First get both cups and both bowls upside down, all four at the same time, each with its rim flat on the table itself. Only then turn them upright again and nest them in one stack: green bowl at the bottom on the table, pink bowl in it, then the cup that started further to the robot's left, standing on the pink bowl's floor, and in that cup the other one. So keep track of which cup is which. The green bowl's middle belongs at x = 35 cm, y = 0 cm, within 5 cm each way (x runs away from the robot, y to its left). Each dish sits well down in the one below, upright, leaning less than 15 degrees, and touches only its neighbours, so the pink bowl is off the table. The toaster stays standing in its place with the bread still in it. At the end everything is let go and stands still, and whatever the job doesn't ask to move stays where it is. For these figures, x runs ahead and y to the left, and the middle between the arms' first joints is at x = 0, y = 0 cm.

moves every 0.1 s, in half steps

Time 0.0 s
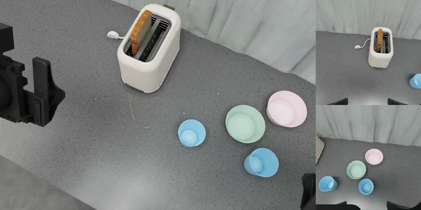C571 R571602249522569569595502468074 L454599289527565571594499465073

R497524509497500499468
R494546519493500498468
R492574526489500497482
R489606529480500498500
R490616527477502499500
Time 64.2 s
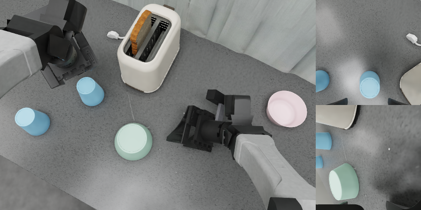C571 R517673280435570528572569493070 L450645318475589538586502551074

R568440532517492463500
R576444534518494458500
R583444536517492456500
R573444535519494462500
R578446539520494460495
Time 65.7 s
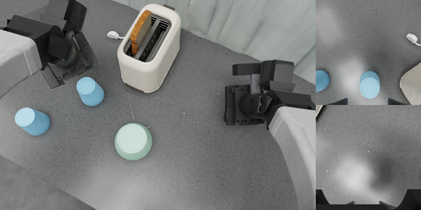C571 R558667294487592536599510510045 L450645318475589538586502551074

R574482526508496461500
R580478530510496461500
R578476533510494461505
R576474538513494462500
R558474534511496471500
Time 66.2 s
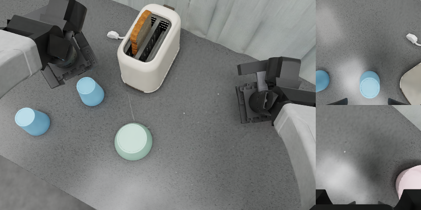C571 R570667296504593537599490514041 L450645318475589538586502551074

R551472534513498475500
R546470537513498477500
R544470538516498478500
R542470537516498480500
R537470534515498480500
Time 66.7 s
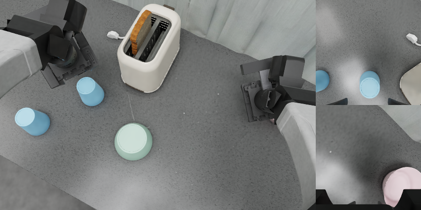C571 R576667298513592538597480516041 L450645318475589538586502551074

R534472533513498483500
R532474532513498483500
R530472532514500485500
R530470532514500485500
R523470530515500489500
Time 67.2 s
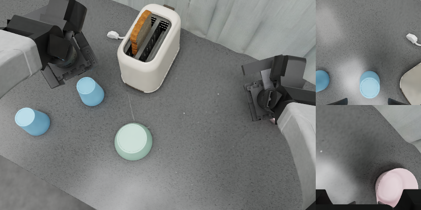C571 R580667299518590539595474517041 L450645318475589538586502551074

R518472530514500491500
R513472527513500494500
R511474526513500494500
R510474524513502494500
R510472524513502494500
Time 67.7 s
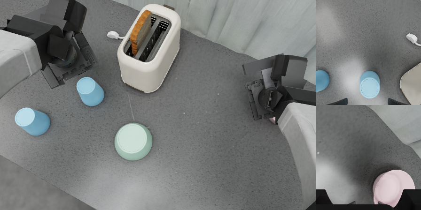C571 R581667300520589540594472517041 L450645318475589538586502551074

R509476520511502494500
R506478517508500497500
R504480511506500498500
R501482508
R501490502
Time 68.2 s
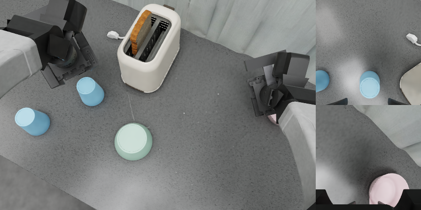C571 R582665303521587544594469515041 L450645318475589538586502551074

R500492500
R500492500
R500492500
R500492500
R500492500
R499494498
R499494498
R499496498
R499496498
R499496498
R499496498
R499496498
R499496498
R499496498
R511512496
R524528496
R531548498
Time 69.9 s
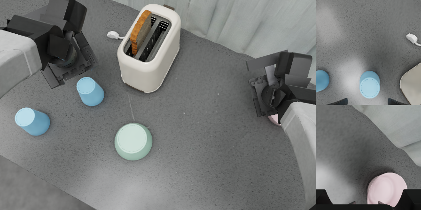C571 R584665302522587543594469515041 L450645318475589538586502551074

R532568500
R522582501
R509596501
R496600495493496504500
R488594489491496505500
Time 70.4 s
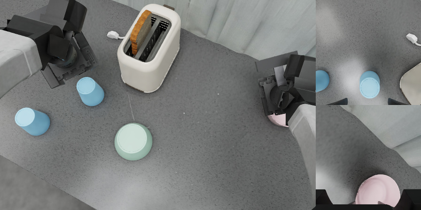C571 R590667304525585546593466513041 L450645318475589538586502551074

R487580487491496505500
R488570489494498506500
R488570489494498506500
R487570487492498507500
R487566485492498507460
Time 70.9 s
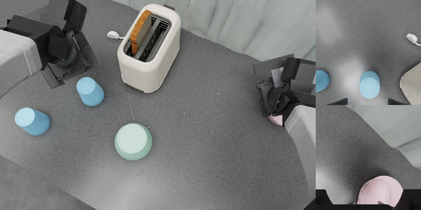C571 R590672304524586546593467513034 L450645318475589538586502551074

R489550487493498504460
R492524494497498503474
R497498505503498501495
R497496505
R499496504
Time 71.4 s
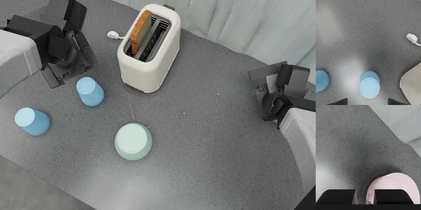C571 R588677302522587544594469515003 L450645318475589538586502551074

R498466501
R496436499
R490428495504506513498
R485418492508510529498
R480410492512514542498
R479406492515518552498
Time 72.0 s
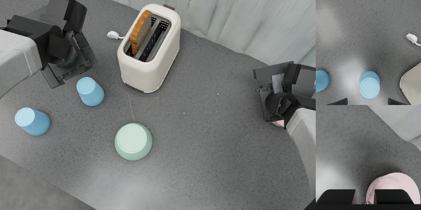C571 R587674301513589544597480512003 L450645318475589538586502551074

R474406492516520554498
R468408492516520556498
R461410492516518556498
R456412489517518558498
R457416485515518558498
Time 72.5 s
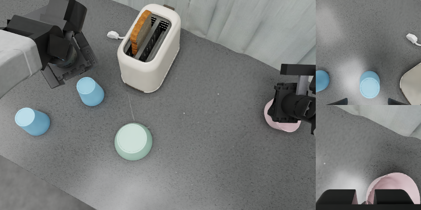C571 R584668299490586551599511500003 L450645318475589538586502551074

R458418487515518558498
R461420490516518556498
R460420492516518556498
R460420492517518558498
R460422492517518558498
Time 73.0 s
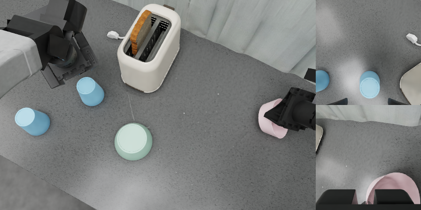C571 R579663296470575559589544490003 L450645318475589538586502551074

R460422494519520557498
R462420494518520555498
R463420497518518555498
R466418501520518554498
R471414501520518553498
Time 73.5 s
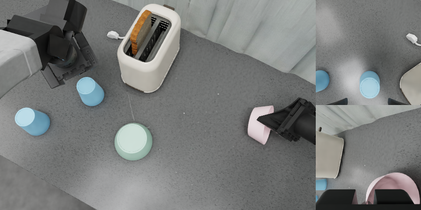C571 R572660292455558568567572483003 L450645318475589538586502551074

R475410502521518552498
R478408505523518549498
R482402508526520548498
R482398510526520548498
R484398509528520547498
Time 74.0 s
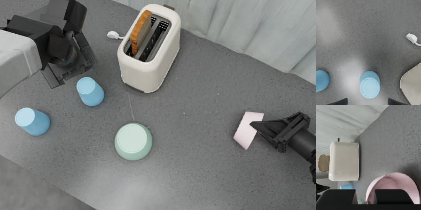C571 R565657288448538576537591480003 L450645318475589538586502551074

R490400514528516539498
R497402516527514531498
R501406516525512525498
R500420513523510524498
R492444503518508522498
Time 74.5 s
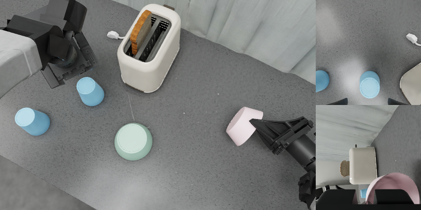C571 R563649288450520584517598486003 L450645318475589538586502551074

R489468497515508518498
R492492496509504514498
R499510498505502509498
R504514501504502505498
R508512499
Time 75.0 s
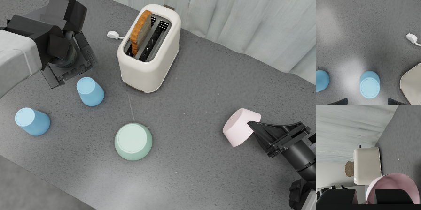C571 R562651287450514586510599490003 L450645318475589538586502551074

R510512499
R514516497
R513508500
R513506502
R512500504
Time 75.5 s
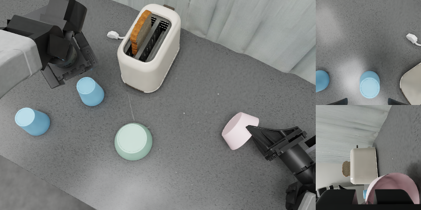C571 R562656286450514586510599490003 L450645318475589538586502551074

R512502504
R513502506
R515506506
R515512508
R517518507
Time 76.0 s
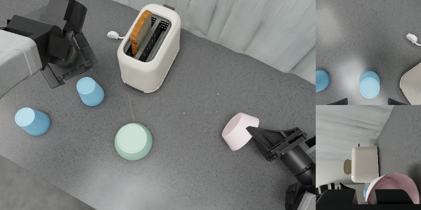C571 R563656285449511585510599493003 L450645318475589538586502551074

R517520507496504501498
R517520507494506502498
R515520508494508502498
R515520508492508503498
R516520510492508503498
